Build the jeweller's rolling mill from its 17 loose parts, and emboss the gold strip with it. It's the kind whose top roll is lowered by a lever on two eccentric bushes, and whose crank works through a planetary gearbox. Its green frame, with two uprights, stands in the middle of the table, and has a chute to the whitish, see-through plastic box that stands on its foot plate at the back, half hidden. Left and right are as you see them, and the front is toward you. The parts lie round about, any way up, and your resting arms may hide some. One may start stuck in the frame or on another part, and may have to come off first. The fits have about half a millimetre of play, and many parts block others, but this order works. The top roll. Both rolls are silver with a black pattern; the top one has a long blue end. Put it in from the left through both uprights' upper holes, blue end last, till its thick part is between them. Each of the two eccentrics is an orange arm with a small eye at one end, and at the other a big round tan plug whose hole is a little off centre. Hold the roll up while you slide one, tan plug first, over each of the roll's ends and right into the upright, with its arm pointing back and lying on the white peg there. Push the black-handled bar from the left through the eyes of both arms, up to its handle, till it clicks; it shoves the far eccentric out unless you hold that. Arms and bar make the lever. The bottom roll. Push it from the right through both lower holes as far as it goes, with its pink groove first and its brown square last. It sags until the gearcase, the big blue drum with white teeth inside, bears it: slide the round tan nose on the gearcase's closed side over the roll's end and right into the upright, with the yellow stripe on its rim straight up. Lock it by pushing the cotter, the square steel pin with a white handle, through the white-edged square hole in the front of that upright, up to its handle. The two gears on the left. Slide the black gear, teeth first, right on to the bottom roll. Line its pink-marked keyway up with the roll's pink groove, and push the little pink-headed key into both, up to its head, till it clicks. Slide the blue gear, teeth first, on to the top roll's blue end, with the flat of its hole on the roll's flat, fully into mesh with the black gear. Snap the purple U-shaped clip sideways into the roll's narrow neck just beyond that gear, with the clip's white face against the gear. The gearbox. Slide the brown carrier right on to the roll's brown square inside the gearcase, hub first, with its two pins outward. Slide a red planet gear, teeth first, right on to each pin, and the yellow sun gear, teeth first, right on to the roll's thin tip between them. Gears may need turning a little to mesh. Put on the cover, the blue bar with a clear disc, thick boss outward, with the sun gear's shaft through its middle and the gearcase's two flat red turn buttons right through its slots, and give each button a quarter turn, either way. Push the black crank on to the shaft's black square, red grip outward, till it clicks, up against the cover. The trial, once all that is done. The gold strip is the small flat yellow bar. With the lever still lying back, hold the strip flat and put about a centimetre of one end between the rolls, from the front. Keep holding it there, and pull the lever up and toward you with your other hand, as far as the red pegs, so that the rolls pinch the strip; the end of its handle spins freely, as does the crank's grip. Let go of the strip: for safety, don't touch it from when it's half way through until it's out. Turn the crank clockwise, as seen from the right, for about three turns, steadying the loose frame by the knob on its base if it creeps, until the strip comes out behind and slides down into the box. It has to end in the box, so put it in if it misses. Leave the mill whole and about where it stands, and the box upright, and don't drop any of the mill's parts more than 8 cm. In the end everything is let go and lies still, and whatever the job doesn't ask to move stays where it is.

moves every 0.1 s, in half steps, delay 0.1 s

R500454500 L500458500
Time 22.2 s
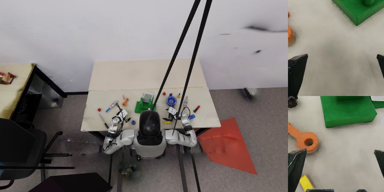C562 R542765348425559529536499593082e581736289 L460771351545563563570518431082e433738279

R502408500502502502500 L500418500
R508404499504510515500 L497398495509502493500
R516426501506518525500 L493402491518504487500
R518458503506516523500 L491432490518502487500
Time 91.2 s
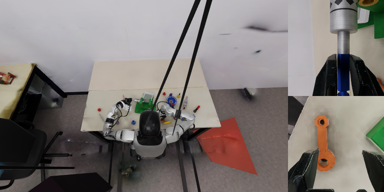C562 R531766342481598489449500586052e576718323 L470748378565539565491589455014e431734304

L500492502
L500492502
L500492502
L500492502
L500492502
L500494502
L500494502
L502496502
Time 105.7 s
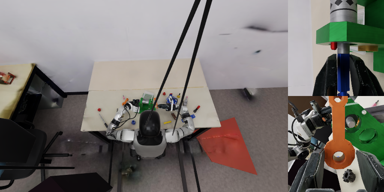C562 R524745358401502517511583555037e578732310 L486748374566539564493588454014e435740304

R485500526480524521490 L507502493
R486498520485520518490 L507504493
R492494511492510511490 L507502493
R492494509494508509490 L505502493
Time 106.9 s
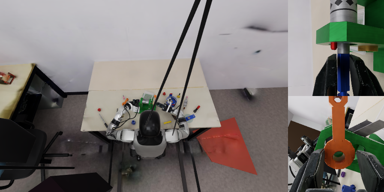C562 R520748365410492543508594534037e572743306 L486748374566539564493588454014e435740304

R492490497 L507502493
R492490497 L507502493
R493490495 L505502493
R493490495 L507502493
R492490497 L507502493
R494490497 L505504493
R494490497 L507502493
R492490497 L507502493
R492490497 L507504493
R492490497 L507502493
R494490497 L507502493
R494490497 L507502493
R494492497 L507502493
R494492497 L507502493
R494492497 L505502493
R494492497 L505502493
R494492497 L507502493
R494492497 L507502493
R496496497 L507502493
R496498497 L507502493
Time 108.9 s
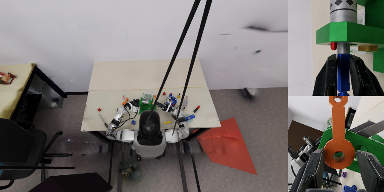C562 R519747365410491542507593535037e572743306 L486748374566539564493588454014e435740304

L507502493
L505502493
L505502493
L507502493
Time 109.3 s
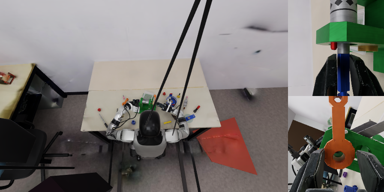C562 R519747365410491542507593535037e572743306 L486748374566539564493588454014e435740304

L506504491
L502508488
L502508488
L504506490
L504506490
L504508490
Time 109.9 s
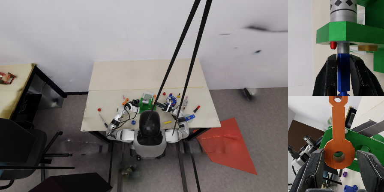C562 R519747365410491542507593535037e572743306 L486748374566538565494589455014e435740304

L504508490
L504508490
L504508490
L504506490
L506508491
L508508491
L506508491
L504508490
L504508490
L504508490
L503508492
L504508490
L504508490
L504508490
L504508490
L504508490
L501508492
L499508492
L503508492
L506508491
L505508493
L505508493
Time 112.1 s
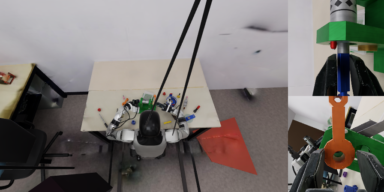C562 R519747365410491542507593535037e572743306 L486748374567538564493589455014e435740304

L505508493
L505508493
L505508493
L505508493
L505508493
L505508493
L506508491
L508508491
L510508491
L512508492
L510508491
L500508498
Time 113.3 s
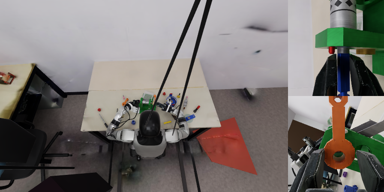C562 R519747365410491542507593535037e572743306 L487748373567538563493589455014e435740304

L498508498
L496508497
L496508497
L496508497
L498508498
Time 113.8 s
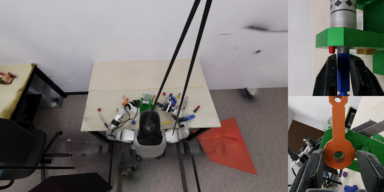C562 R519747365410491542507593535037e572743306 L487748373568538563493589455014e435740304

L498508498
L498508500
L498508498
L498508498
L498508498
L498508500
L498508498
L498508498
L498508500
L498506500
L498506500
L498506500
L498506498
L498506500
L498506500
L498506500
L498506500
L498506500
L498506500
L500504498
hold
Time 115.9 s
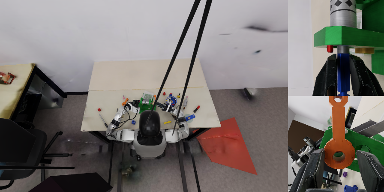C562 R519747365410491542507593535037e572743306 L486748373568539563492588454014e435740304

hold
hold
L498500500
L498500502
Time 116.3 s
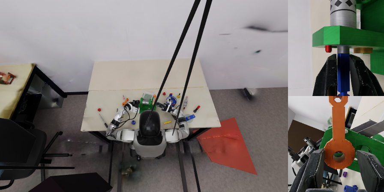C562 R519747365410491542507593535037e572743306 L486748373567539563492588454014e435740304

L496500501
L494500501
L496500501
L498500502
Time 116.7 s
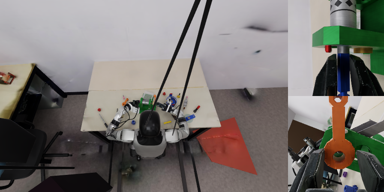C562 R519747365410491542507593535037e572743306 L486748373568539562492588454014e435740303

L500500502
L502500502
hold
hold
hold
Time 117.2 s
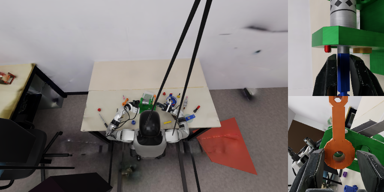C562 R519747365410491542507593535037e572743306 L486749373568539562492588454014e435740303

hold
R500502500
R498504500
R492504501
R486502502
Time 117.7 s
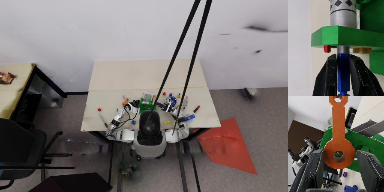C562 R518747365410490542506593535037e571743306 L486749373567539563492588453014e435740303

R487502502e482516501
R489500502e480516501
R500500500500500500490
R500500500
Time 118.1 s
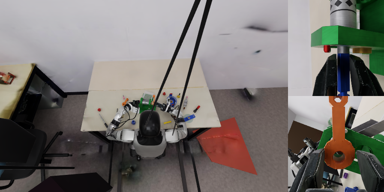C562 R517747365410490542506594534038e569745306 L486749373567539563492588453014e435740303

hold
hold
hold
hold
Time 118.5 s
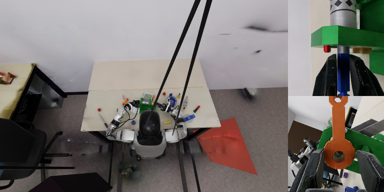C562 R517747365410490542506594534038e569745306 L486749373567539563492588453014e435740303

R498496502506500499490
R495492503511502498490
R496492501511502498490
R496494497506500499490
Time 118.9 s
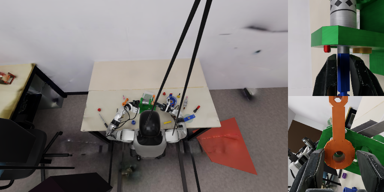C562 R517748365410491542508593537038e569746306 L486749373567539563492588453014e435740303

R496496497
R496496497500498502490
R496496497495498503490
R496498499493498503490
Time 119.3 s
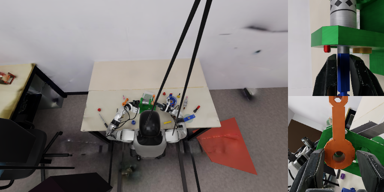C562 R517748365410491542508592537038e568746306 L486749373567539563492588453014e435740303

R498496500491498505490e487508504
R498496502493498503490e487508504
R498494500
R500492498
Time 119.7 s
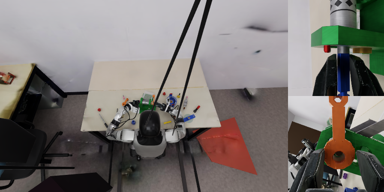C562 R516748365410492543507594533038e567747306 L486749373567539563492588454014e435740303

R498492498506500501490
R496492497508500501490
R496494497508498501490
R496494497
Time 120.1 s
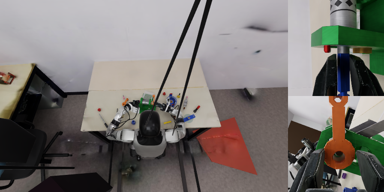C562 R516748365410492543508594534038e567747306 L486749373567539563492588454014e435740304

R496494497
R496494497
R496494497
R496494497
R496494497
R496494497
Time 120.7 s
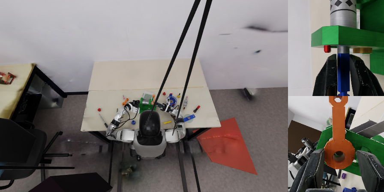C562 R517748365410491542508593535038e567747306 L486749373567539563492588454014e435740304

R496494497
R496494497
R498494498
R496494497
R496494497
R496494497
R496494497
R496494497
R496494497
R496494497
R498494498
R496496499
R496498499
R492498499
R490500498
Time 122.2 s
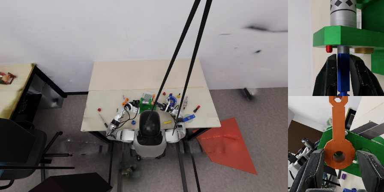C562 R516747366410491543508593536038e567747306 L487748373567538563492589454014e435740304

R488500500
R486500500500500500490
R484498501
R484498501
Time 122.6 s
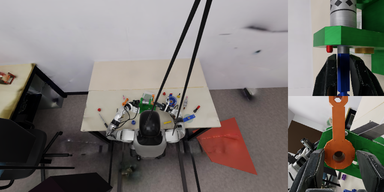C562 R515747366410491542508593536038e566747307 L487748373567538563492589454014e435740304

R485502504
R489502504
R489500502
R489502502
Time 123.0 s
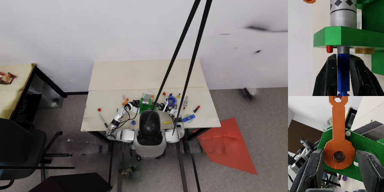C562 R513747366410491542507593536038e565748307 L487748373567538563492589454014e435740304

R491500503496500501490
R494500501491500503490
R494500501489500502490
R492500501489500502490e481510503
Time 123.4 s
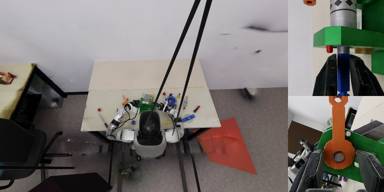C562 R512747366410492543507594533038e564748307 L487748373567538563492589454014e435740304

R492500501491500503490e481510503
R494500501
R494500501
R494500501
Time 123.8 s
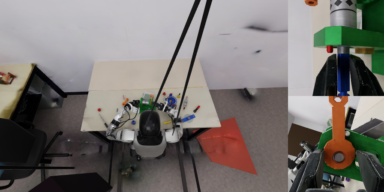C562 R512747366410492543506595530038e563749307 L487748373567538563492589455014e435740304

R494500501
R494500501
R494500501
R494500501
R494500501 L502500498
R494500501 L504498499
R494500501 L504498499500500500526
R494500501 L502498498500502498526
R494500501 L502494502503500496520
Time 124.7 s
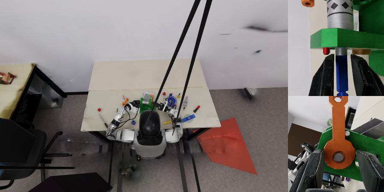C562 R512747366410492543506595530038e563749307 L487749372568540562491588453027e435740304

R494500501 L497494506
R494500501 L495494507
R494500501 L495494507
R494500501 L495494507
R494500501 L483488495
R494500501 L472480485
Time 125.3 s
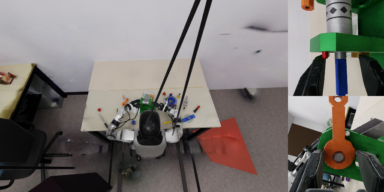C562 R512747366410492543506595530038e563749307 L487749371568540561491588453038e434739302

R494500501 L466474476
R494500501 L466468474
R494500501 L462484483508502515514
R494500501 L460498495513506531514
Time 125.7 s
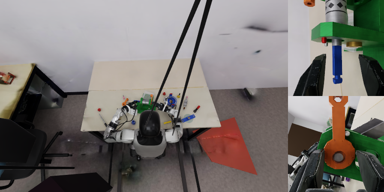C562 R512747366410492543506595530038e563749307 L481747367568541561490588453044e431737298

R494500501 L459512503516508539508
R492500501 L454524506515506543500
R494500501 L456526507515506543500
R494500501 L458524509515506545500
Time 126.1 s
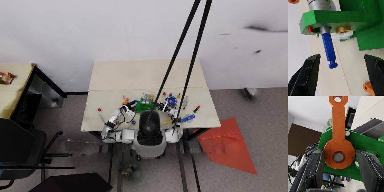C562 R512747366410492543506595530038e563749307 L475750366561552561466586462052e428732297

R494500501 L462526510515506545500
R494500501 L464528510515508545500
R494500501 L465528512513508543500
R494500501 L463526514513508545500
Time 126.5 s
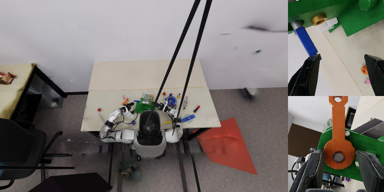C562 R512747366410492543506595530038e563749307 L470754367551561561445577470052e427730297

R494500501 L461526514513508545500
R494500501 L459524513513508545500
R494500501 L457524515513508545500
R494500501 L455520515513508545500
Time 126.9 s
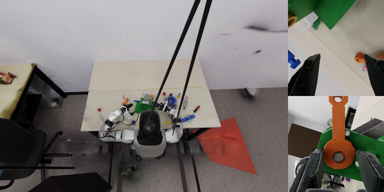C562 R512747366410492543506595530038e563749307 L465759368539569562425562478052e427727299

R494500501 L455520517510508546500
R494500501 L455518517510508546500
R494500501 L456518519510508546500
R494500501 L457518517508506546500
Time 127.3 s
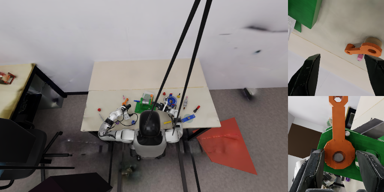C562 R512747366410492543506595530038e563749307 L459763369525574563410542487052e426726300

R494500501 L467510515507504532500
R494500501 L471508515507502530500
R494500501 L471508515507502530500
R494500501 L473506518507504530500
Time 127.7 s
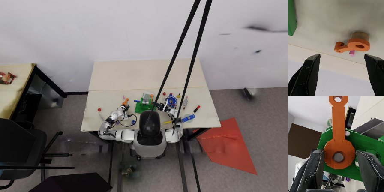C562 R512747366410492543506595530038e563749307 L454766371511575565403521492052e427726302

R494500501 L482504513505502519500
R494500501 L484502511505500517500
R494500501 L484502513505500519500
R494500501 L481502515506502521500
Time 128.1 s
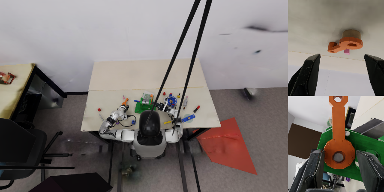C562 R512747366410492543506595530038e563749307 L452767372505576565401511494052e427726304

R492500501 L481504515506504523500
R494500501 L482502511505502517500
R494500501 L488498510505500509500
R494500501 L490496509
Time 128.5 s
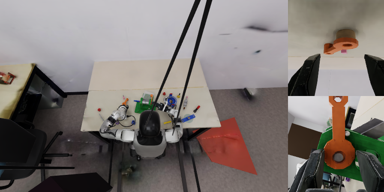C562 R512747366410492543506595530038e563749307 L451768373499575566400501497052e428726305

R494500501 L492494509
R494500501 L494494509
R494500501 L494492509
R494500501 L494492509
R494500501 L494492509
R494500501 L494492509
R494500501 L494492509
R494500501 L494492509
R494500501 L495494507
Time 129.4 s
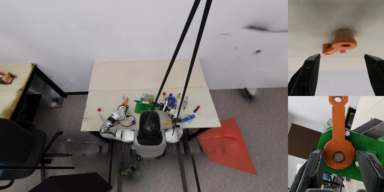C562 R512747366410492543506595530038e563749307 L450768374498575567400500497052e428726305

R494500501 L497494504
R494500501 L497496504
R494500501 L500496502
R494500501 L500496502
R494500501 L498496502
R494500501 L500496502
R494500501 L500496502
R494500501 L498496502
R492500501 L500496502
R494500501 L500496502
R494500501 L498496502
R494500501 L500496502
R494500501 L500496502
R494500501 L500496502
R494500501 L498506512
R494500501 L496514522
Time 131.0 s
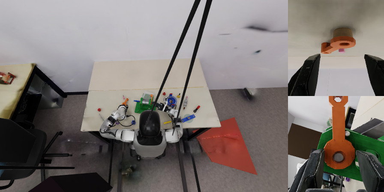C562 R512747366410492543506595530038e563749307 L450768374497574567400500497052e428727306

R494500501 L495514517
R494500501 L494518513
R494500501 L496518513
R494500501 L497518518
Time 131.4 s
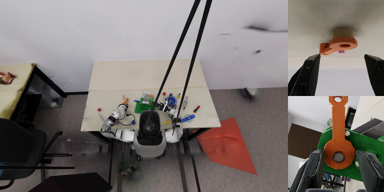C562 R512747366410492543506595530038e563749307 L449770377497574568400500496052e429728307

R494500501 L496512510
R494500501 L497512508
R494500501 L496510510
R492500501 L498512512
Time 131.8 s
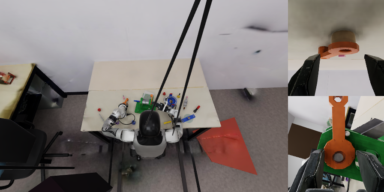C562 R512747366410492543506595530038e563749307 L449773380497574568400500496052e430730309

R494500501 L498512512
R494500501 L498512510
R494500501 L499508506502500502460
R494500501 L500502502502500502460
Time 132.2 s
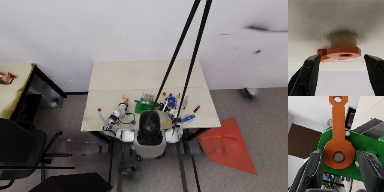C562 R512747366410492543506595530038e563749307 L448774381497574567400499496045e431731310

R494500501 L500500502502500500462
R494500501 L502500500500502500464
R494500501 L500500500500502500464
R494500501 L500500498500500500464
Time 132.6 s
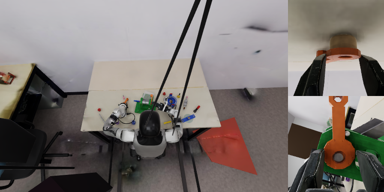C562 R512747366410492543506595530038e563749307 L449775382497573568400499496038e432731310

R494500501
R494500501
R494500501
R494500501
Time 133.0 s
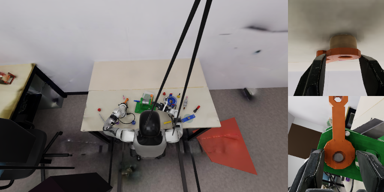C562 R512747366410492543506595530038e563749307 L449775382497573568400499496038e432731310

R494500501
R494500501
R494500501
R494500501
R494500501 L500474500
R494500501 L500448500
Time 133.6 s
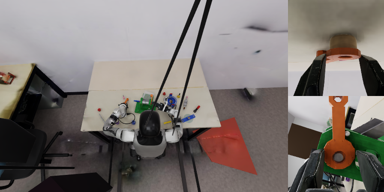C562 R512747366410492543506595530038e563749307 L448774382496573568400498496038e431730310

R494500501 L514448502499504482490
R494500501 L529462507500506465490
R494500501 L533474508500508455490
R492500501 L529476509500506455490
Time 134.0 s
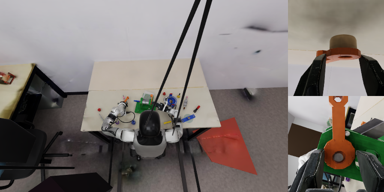C562 R512747366410492543506595530038e563749307 L451767382506573568400510498038e430727310

R494500501 L527474511500506453490
R494500501 L527474511498506453490
R494500501 L525472510498506455490
R494500501 L524468512498506455490
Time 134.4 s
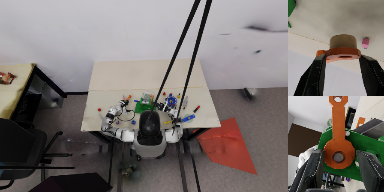C562 R512747366410492543506595530038e563749307 L456763384530568566408539502038e430726311

R494500501 L524464512496508453490
R494500501 L525464510496508453490
R494500501 L525468506494508452490
R494500501 L526470504494508450490
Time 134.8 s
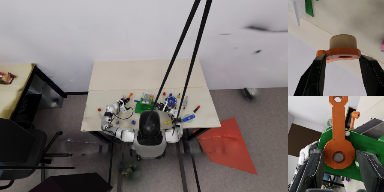C562 R512747366410492543506595530038e563749307 L459759385547561564419558504038e430725312

R494500501 L524474500492506450490
R494500501 L523478496492504450490
R494500501 L522482492492504452490
R494500501 L520482491492504452490
